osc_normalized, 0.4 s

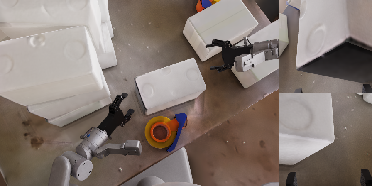R 454 -273 167, 25 77 -59, 85 12 52, 71. L 350 42 142, 63 -68 -37, -61 -14 -78, 69. Camera 190 29 997, 22 -4 -98, -19 -98 0

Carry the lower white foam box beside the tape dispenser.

[-0.001, 0.000, -0.005, 0.007, 0.002, 0.004, -1.00, -0.003, -0.004, 0.006, 0.011, 0.009, 0.010, -0.99]
